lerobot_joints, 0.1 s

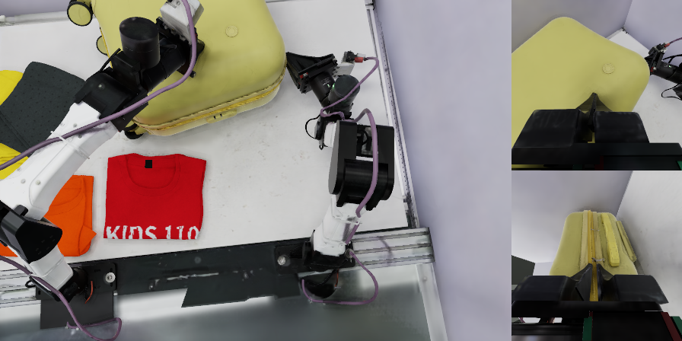R joints -13 119 50 64 -34 87, 501 -287 119, 93 37 -7, -7 -2 -100, 8. L joints -40 119 112 -15 0 0, 475 -81 254, 72 -58 -38, -63 -78 -1, 0. Camera 66 -159 885, 20 -2 -98, -10 -100 0
{"right_j1.pos": -12.7, "right_j2.pos": 119.4, "right_j3.pos": 49.6, "right_j4.pos": 64.3, "right_j5.pos": -33.5, "right_j6.pos": 87.1, "right_grip.pos": 9, "left_j1.pos": -39.6, "left_j2.pos": 119.2, "left_j3.pos": 112.4, "left_j4.pos": -15.3, "left_j5.pos": -0.1, "left_j6.pos": -0.1, "left_grip.pos": 0}

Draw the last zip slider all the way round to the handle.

{"right_j1.pos": -12.9, "right_j2.pos": 121.2, "right_j3.pos": 54.7, "right_j4.pos": 60.1, "right_j5.pos": -38.1, "right_j6.pos": 86.6, "right_grip.pos": 9, "left_j1.pos": -39.6, "left_j2.pos": 119.2, "left_j3.pos": 112.4, "left_j4.pos": -15.3, "left_j5.pos": -0.1, "left_j6.pos": -0.1, "left_grip.pos": 0}
